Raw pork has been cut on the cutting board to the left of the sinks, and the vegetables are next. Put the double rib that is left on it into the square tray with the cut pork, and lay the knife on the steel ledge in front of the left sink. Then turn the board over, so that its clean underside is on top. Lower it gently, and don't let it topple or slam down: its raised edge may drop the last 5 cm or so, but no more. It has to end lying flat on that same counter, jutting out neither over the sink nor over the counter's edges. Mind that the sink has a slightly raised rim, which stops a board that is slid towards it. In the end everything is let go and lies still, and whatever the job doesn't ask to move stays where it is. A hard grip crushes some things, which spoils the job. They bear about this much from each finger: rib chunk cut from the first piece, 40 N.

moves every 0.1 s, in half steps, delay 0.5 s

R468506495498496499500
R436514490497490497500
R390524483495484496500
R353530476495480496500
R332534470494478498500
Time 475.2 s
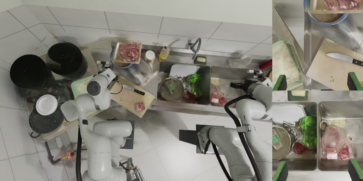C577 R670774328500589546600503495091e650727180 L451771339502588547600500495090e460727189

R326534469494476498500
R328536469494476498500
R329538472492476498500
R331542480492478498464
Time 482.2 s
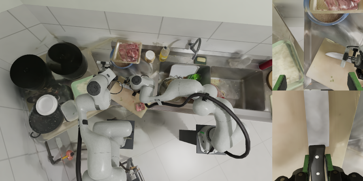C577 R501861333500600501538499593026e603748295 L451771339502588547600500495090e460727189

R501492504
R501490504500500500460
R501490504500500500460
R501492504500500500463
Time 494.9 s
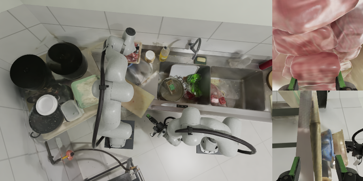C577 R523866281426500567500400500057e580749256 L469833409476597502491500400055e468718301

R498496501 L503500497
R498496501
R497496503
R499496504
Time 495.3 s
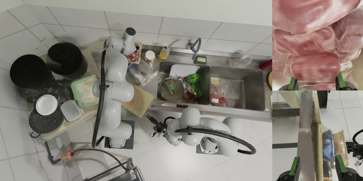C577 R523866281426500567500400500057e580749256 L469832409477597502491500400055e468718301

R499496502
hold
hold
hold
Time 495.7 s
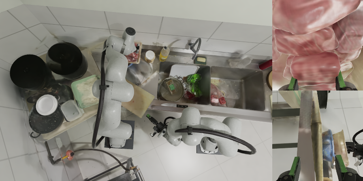C577 R523866281426500567500400500057e580749256 L469832409477597502491500400055e468718301

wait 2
R485502516501500498493 L501498498500500500525
R469504535501498498493 L499498498500500500525
R458502544501498498494 L499498498500500500525
R455502547 L499496498500500500518
R460502538e497502495 L495470496
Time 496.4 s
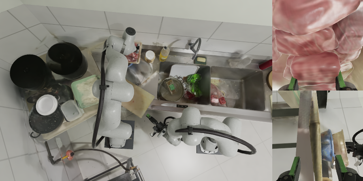C577 R523866281426500567501400500057e580748256 L470832409477597502491500400055e469718301

R465502527e494504486 L493446496
R468502516 L490402491
R471502506 L485368481
R477502500504496501492 L477344464499500489500
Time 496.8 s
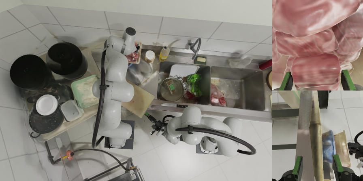C577 R520866285426501567500400502050e581748258 L470833409478597502491500400077e469718301

R482502499504496501492 L470336452498500479500
R486502498504496499460e490506470 L457344433497500462500
R488504497504498499460e490506468 L446354420494500450500
R487502494504498501461 L436372403494500442500
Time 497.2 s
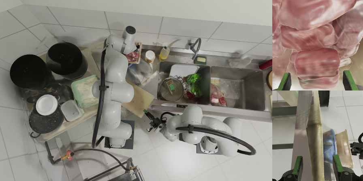C577 R516866291426501568500400502050e581747259 L470827410478597502491500400079e468716299

R489500495501498502479 L432390389494500440500
R489496482501504502481 L428410375494498442500
R487492467501508502481 L428424367493498444500
R486490454501512502481 L428438361495498446500
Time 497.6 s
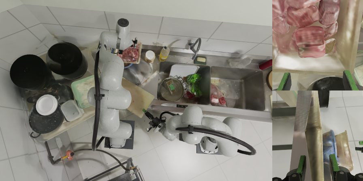C577 R514866292426501567499400501031e581747258 L468804405492600501490500400079e464710288

R488490447501514502490 L428448359494498448500
R491492445504514501490 L432460362495498453500
R494492450506516502490 L436470369496498457500
R496496455506518502490 L447480387495498465500
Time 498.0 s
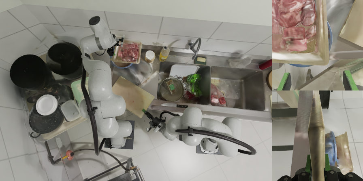C577 R514867291426501567499400501019e581747256 L458787392524597498490500401079e458704276

R498498458508518502490 L458486400496498472500
R500498471508514502490 L478492431497498482500
R504498485508510500490 L494496457496498491500
R504498487508506500527 L503498474
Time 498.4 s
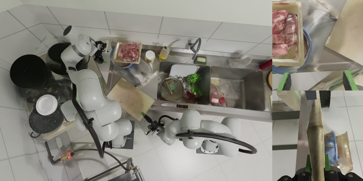C577 R512866285428503570499400503019e580747252 L448779375547588495490500401079e454702267

R504498487508506500527 L506498479
R504498487508506500527 L504498480
R507502490506506500515 L504498480
R519510520505500497500 L503498482
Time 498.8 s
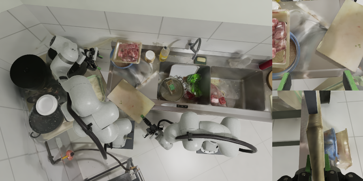C577 R511867279433503574500400503019e579749249 L439776361562578494490501401079e452701262

R529512550502496499500 L500498485
R534508570501492498500 L499498489
R533502572500486500500 L498500493
R530500561496484501500 L497500497
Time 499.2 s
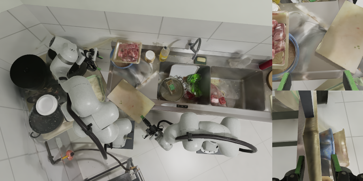C577 R511865278433501574501400502044e579749249 L439776361563578494490501401079e452701262

R527498550493484502500
R521494529493488502500 L498502501
R513492514493490502500 L498502501
R508490502493490502500 L498502501
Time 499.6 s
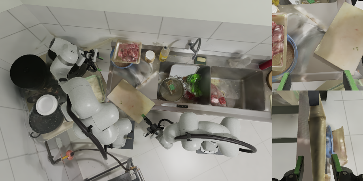C577 R513866281434499575499400498046e578750249 L440776359563577494490501401079e452701260

R506488500493490502500 L498502501
R506488502493490502500 L496502501
R506488502493492502500 L496502501
R507490504494494500500 L495502503
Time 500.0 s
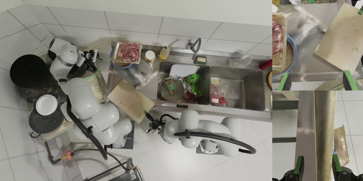C577 R517868290432498573499400497046e579751253 L440776358563577494491500400079e453701260

R507492506496496499500 L497500503
R503496505 L497500503
L497500503
L497500503
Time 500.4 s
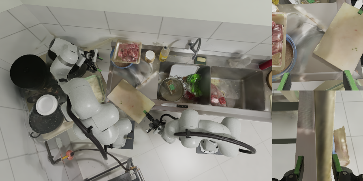C577 R517868289430498572500400498046e579750253 L440776358563577494491500400079e453701260

R497506497 L499500504
R499506498 L499500504
R499506498 L499500504
R499504498 L499500504
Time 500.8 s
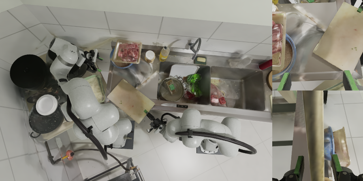C577 R518866290429500570500400499046e580748254 L440776358563578494491499400079e453701260

R499504498
R499504498
R498504499
R498504499
R493504494500500500492
R491506489500500500492
R491504489500500500460
R492504491500500500462
R493502496500502500465
R494498500501502502481
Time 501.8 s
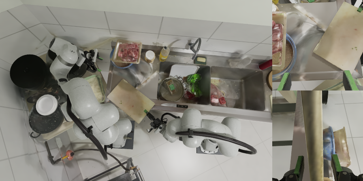C577 R518866290428500570500400500046e580747254 L440776358563578494491500400079e453701260

R494496500501502502481
R494496500501502502481
R491476502497502495490
R491458502493502490490
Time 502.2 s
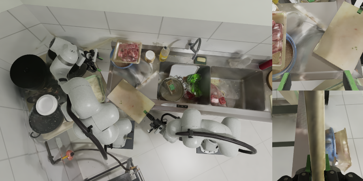C577 R517866289428501569499400501019e580747253 L440776359563578494491499400079e452701260

R486420504485502479490
R483380508477502471490
R475340514475500466490
R500500500500500500490
R500500500
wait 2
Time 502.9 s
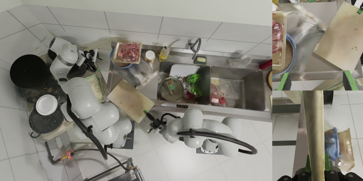C577 R517866289429507570495400505020e582744254 L440776359563578494491499400079e452701260

hold
hold
R500492500
R501486502
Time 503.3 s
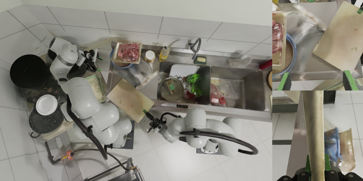C577 R516864290429509570493400506020e584740254 L440776359563578494491499400079e452701260

R501472504499498498490
R501456504
R500436508497498495490
R501416511496496493490
R498396514491496487490
R499380516489496482490
R494368521484498477490
R491360523482498474490
R488358526481498472490
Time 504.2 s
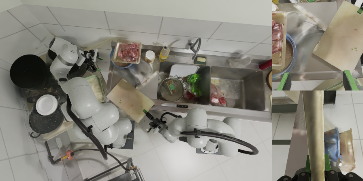C577 R516863290429511570492401507020e586737254 L440776359563578494491499400079e452701260

R486358527481500472490
R479362529479500471490
R470364533481502472490
R462372539481502472490
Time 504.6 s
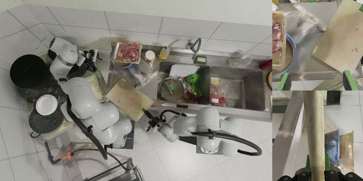C577 R513852292430523568483403515020e597724254 L440776359563578494491499400079e452701260

R459380542481500472490
R462380539482502476490
R469376535483504479490
R479366529485510481490
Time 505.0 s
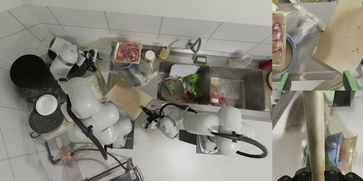C577 R509835295434542563467409527019e614711253 L440776359563578494491499400079e452701260

R485356525486512483490
R495356524487518488490
R504358524488520490490
R514368525492528491490
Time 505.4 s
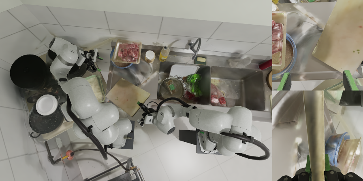C577 R504820300444560557453420538019e622707252 L440776359563578494491499400079e452701260

R521380523492532491490
R524382526490542491490
R523376529488550492490
R520374533485558494490
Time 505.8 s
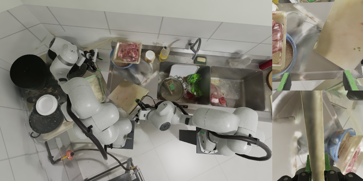C577 R502809302454571554447430548019e626705251 L440776359563578494491499400079e452701260

R513376533483560495490
R508382531480562496490
R499396531480564498490
R493408531479566502490
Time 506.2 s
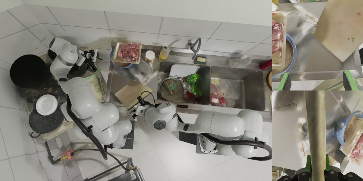C577 R506799305470578554451438561019e631704248 L440776359563578494491499400079e452701260

R489418532476566504490
R488426534476566505490
R491430539473568507490
R493434540473568509490
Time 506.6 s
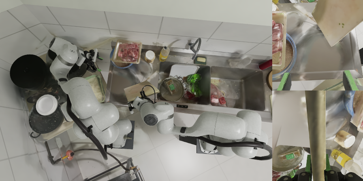C577 R513788309496586551472450582020e629704248 L440776359563578494491499400079e452701260

R495438538471568513490
R494442536473566515490
R494444534472566517490
R491446531474566519490
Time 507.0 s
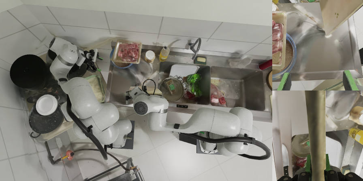C577 R516782312513592538501462593020e622707252 L440776359563578494491499400079e452701260

R490448528473568521490
R486448527474568524490
R482450526476566524490
R480450527478566527490
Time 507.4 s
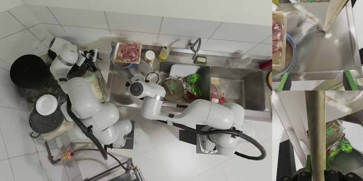C577 R517779317519597518534476591020e615712258 L440776359563578494491499400079e452701260

R476450524479566529490
R472452525482566534490
R467454528483566537490
R463460527486566542490
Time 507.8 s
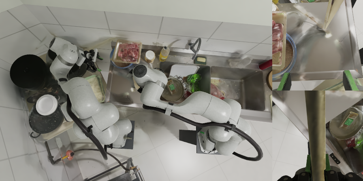C577 R517778322514599499565492576019e613715264 L440776359563578494491499400079e452701260

R466462525488566542490
R462464522489566545490
R458464521491564547490
R450474515493558554490
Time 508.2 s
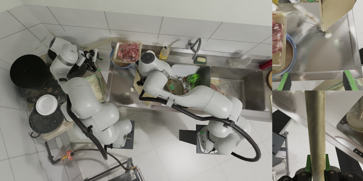C577 R515777327500599487586506550019e614716268 L440776359563578494491499400079e452701260

R445484509495554561490
R447504503498544566490
R446516499501538569490
R462520495504524559490
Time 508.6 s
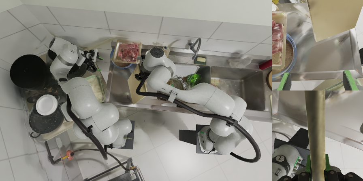C577 R508780334478597486595524520019e617714268 L440776359563578494491500400079e452701260

R476520495505516547490
R494510500506510537490
R495500509506508531490
R507496512506506529490
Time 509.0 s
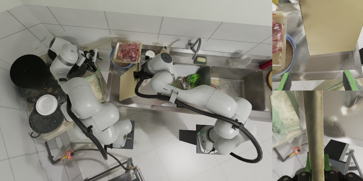C577 R499786337451587493587549495019e621711266 L440776359563578494491500400079e452701260

R515496513507504527490
R535512508507504527490
R553528503505504526490
R571546498504504528490
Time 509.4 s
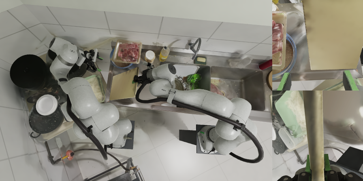C577 R496800334435576497575565489019e621711265 L440776359563578494491500400079e452701260

R585560493504504530490
R593576489505502533490
R593584487506502537490
R584590491507502541490
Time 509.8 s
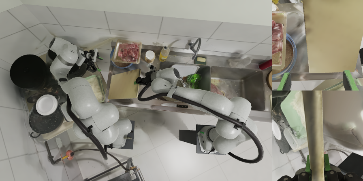C577 R499807335427568499568573491019e622711267 L440776359563578494491500400079e452701260

R576596497508502544490
R562598501510504546490e507548591
R553602505509504548490e501570611
R538590507509504542490
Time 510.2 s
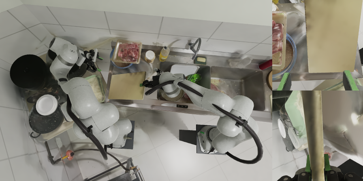C577 R511820333418557501557582491019e624711270 L440776359563578494491500400079e452701260

R524576509506506537490
R513556512506506531490
R504540514505506524490
R499516516504506516490
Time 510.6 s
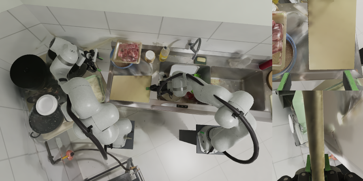C577 R523837331408539501539592494019e625716279 L440776359563578494491499400079e452701260

R495498517504506509490
R493486519503506505490
R493482519503506503490
R493480519503506503490
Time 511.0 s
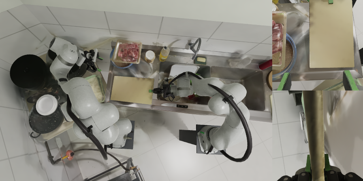C577 R528852329402522502522598496019e625727294 L440776359563578494491499400079e452701260

R493480519503506503490
R493480519503506503490
R493482517
R495484509
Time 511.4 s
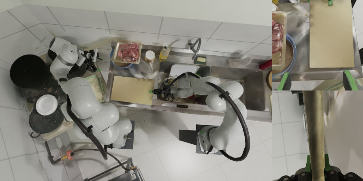C577 R529855329402518502518598497019e624732298 L440776359563578494491499400079e452701260

R495486503
R497488497
R497490495
R498492493
R500496492
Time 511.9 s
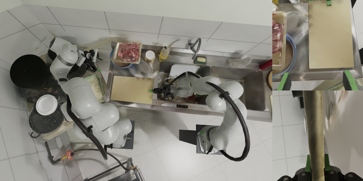C577 R528854331402517505517598497019e624732298 L440776359563578494491499400079e452701260

R500498492
R502498492
R502500492
R504500495
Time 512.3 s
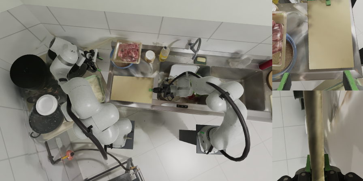C577 R528853332402517506517599498019e624731297 L440776359563578494491499400079e452701260

R504500495
R504500495
R503500497
R505500497
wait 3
R503500503
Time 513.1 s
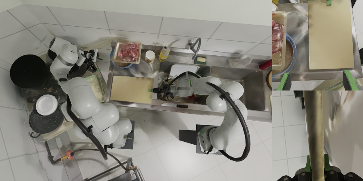C577 R527853331402517505516599498019e624731297 L440776359563578494491499400079e452701260

R503500503
R503500503
R499506504498500485517
R493510504497500468517
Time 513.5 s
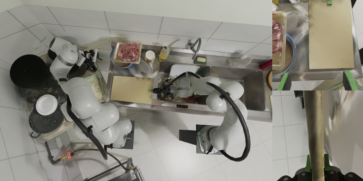C577 R528853331401516505516599498019e624731297 L440776359563578494491499400079e452701260

R486520504494500450536
R478520504492500440526
R474520505492500435529
R476528505492500435519
R496528505493500444511
R514530508495500453500
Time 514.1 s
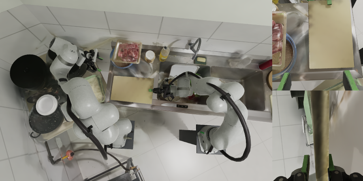C577 R528854331403523505523597498033e624729295 L440776359563578494491499400079e452701260

R540526512495500465500
R561522513497502474500
R580502513499502483500
R596484507499500489500
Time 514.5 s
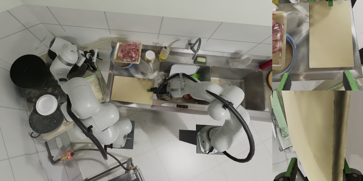C577 R526856330413549504549587495065e620723286 L440776359563578494491499400079e452701260

R596440507500500492500
R592410499498500493500
R573404494498500493500
R553408490497500495500
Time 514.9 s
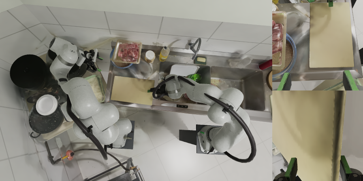C577 R531859329424565502565576493066e619720282 L440776359563578494491499400079e452701260

R534444491497498495500
R521480493498498493500
R515508500496498493500
R509524505496498493500
